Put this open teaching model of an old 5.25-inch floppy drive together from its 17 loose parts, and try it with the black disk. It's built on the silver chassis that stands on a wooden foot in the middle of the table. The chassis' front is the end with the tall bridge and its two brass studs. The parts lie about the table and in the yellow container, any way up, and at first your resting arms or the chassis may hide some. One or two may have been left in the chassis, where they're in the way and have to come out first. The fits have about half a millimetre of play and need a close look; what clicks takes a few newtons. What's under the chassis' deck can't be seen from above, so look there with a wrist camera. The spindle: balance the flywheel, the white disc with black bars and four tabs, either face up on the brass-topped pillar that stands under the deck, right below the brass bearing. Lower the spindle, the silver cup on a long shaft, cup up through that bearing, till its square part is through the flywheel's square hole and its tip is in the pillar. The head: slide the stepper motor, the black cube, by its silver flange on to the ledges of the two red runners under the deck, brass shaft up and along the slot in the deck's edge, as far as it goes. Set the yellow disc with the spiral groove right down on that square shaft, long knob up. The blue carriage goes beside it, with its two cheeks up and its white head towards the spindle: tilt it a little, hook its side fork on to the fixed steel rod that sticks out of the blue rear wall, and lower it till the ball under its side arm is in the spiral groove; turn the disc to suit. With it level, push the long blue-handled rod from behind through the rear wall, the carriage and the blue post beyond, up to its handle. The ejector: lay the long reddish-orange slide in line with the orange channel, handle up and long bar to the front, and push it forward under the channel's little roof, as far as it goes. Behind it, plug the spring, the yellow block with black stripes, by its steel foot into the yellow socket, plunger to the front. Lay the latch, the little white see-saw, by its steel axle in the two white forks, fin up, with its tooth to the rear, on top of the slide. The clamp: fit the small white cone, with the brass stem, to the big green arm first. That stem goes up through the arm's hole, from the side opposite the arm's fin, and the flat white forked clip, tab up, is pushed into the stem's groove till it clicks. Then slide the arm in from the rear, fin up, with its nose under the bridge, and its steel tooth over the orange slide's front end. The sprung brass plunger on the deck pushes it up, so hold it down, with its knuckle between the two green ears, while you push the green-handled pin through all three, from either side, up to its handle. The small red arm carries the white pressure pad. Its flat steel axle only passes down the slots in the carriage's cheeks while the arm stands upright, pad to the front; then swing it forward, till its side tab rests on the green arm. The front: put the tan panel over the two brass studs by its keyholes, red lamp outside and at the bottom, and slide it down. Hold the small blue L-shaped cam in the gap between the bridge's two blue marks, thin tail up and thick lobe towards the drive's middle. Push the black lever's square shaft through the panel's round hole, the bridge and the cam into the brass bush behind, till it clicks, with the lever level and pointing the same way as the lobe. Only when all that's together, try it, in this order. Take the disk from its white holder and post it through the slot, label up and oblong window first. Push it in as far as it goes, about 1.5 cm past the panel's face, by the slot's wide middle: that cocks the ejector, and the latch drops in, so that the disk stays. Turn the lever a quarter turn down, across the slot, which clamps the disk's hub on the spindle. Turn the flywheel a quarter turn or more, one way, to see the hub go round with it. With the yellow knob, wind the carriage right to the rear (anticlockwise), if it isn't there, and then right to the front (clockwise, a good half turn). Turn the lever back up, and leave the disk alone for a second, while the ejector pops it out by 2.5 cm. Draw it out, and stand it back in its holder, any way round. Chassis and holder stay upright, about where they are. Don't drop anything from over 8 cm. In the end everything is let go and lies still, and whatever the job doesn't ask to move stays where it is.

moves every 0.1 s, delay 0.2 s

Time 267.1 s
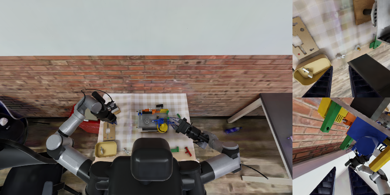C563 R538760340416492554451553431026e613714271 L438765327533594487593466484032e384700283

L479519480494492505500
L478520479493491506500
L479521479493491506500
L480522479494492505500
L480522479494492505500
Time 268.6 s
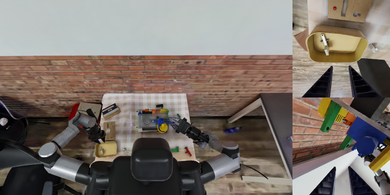C563 R538760340416492554451553431026e613714271 L412794298517594469595493531032e377701269

L492513491497496503500
L494513490497497502500
L495510493498497502500
L496508495499497502500
L497507496
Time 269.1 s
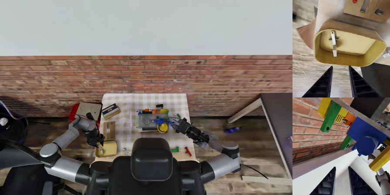C563 R538760340416492554451553431026e613714271 L409800293514593466593499537032e376703268

L498506496499499501500
L498505496
L498504497499499501500
L498505497499498501500
L498505497
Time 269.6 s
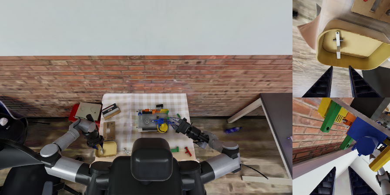C563 R538760340416492554451553431026e613714271 L407802291513593465592502539032e376704268

L499503498
hold
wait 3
L501507498499500499500
L501514496
L502516493499499498500
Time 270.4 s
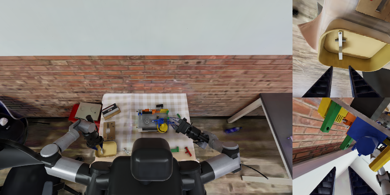C563 R538760340416492554451553431026e613714271 L407805290514592464592502540032e376705267

L502514494
L502510495
L502508497
L502507497
L502506497
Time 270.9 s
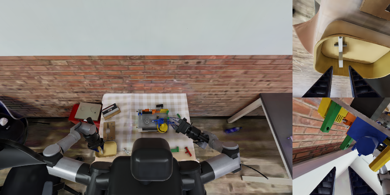C563 R538760340416492554451553431026e613714271 L407811288515592464591501541032e377709267

L501506497
L501504498
L501504498
L502505499
L501505498
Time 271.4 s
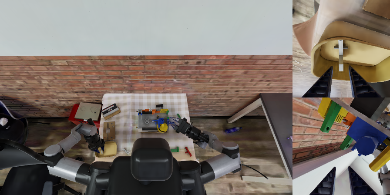C563 R538760340416492554451553431026e613714271 L408813287515592464591501541032e377710267

L501502499500500499468
L501501499500500499468
L501500500500499500483
L500500500500499500494
L500500500500500500493
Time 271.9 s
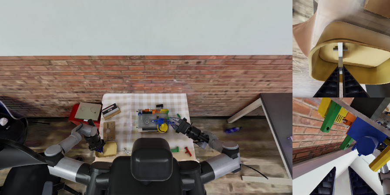C563 R538760340416492554451553431026e613714271 L408815286516592463591500541008e377710267

L500500500500500500493
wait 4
L500490500
L500480500
L500475502
L501475502
L506478506501499499493
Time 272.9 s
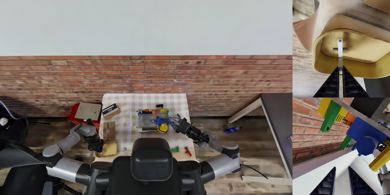C563 R538760340416492554451553431026e613714271 L408808286516592463591501542008e376707266

L512480509500497499493
L519481514500495500493
L524482518501493500493
L528483520501493499493
L533477523500492499493
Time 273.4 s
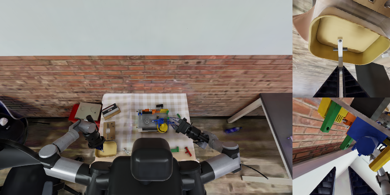C563 R538760340416492554451553431026e613714271 L415798291519592465587501550008e376703268

L539470527500490499493
L539465529501490499493
L538464527501490499493
L538464527501490499493e510505518
L537463526500491499493e512505519
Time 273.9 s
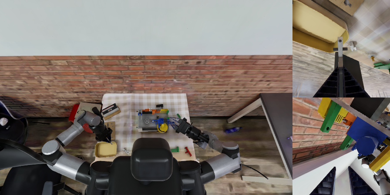C563 R538760340416492554451553431026e613714271 L433783304527591469575501566008e380703276

L537462527501490498493
L536462527501490499493
L537463526500490499493
L538463527501490499493
L537465528501489499493
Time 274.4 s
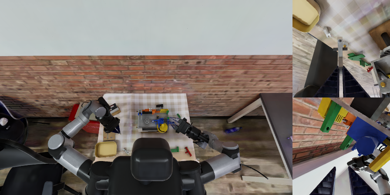C563 R538760340416492554451553431026e613714271 L452765317534590474560501580008e387703287

L539465528501489499493
L533473523500491499493
L528479520500493499493
L525483518500493500493
L517488512501495500493e512488509
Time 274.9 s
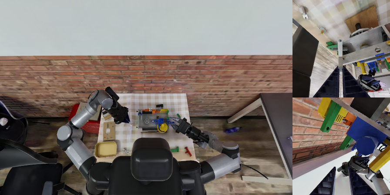C563 R538760340416492554451553431026e613714271 L470750330540590481543500590008e397700298

L518491513500495500493e512489509
L523490518500492500493
L529488520501492500493
L518492513500495500493
L520497513500495499493
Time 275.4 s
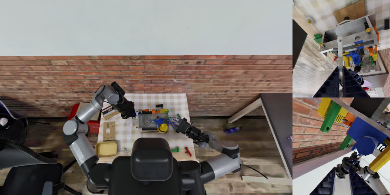C563 R538760340416492554451553431026e613714271 L482744339542590486531500595008e406697304

L526500518500492500493
L530499520500491500493
L519498514500495500493
L518504513500495500493
L523511517500492500493
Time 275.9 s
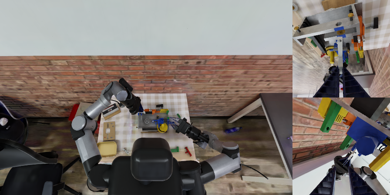C563 R538760340416492554451553431026e613714271 L493744347544589491520501598008e416696309

L528513517500492499493
L518507512500495500493
L516511511500496500493
L518516514501494500493
L518517511500495500493
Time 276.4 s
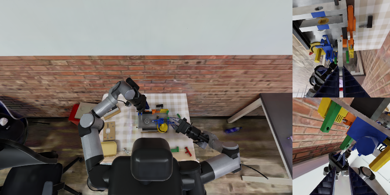C563 R538760340416492554451553431026e613714271 L504749355545589496508500600008e425698312

L512512508500497500493
L509511507500497500493
L508510506500497500493
L507510504
L505508503499498500493
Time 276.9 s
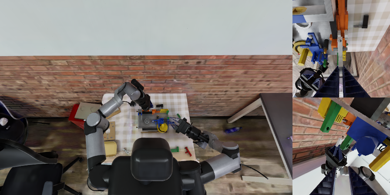C563 R538760340416492554451553431026e613714271 L510756360545589500500500600008e431701313

L504506503
L502505502
L500506500
L500507500
L500506499
